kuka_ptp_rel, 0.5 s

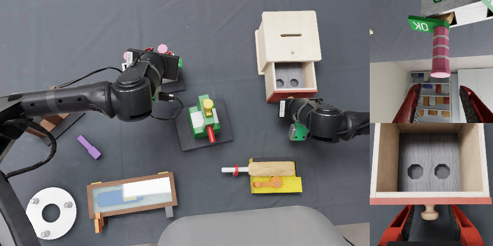R joints 14 130 -51 -56 -86 -90, 431 -263 60, 48 -6 -88, -11 -99 1, 50. L joints -38 152 -61 48 77 101, 536 81 238, 67 -22 -71, 29 96 -2, 38. Camera 211 64 921, 22 -3 -98, -12 -99 0

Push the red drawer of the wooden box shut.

R: PTP_REL {A1 1.50, A2 1.16, A3 -4.75, A4 1.71, A5 2.77, A6 -2.33}
R: GRIP(49.8)
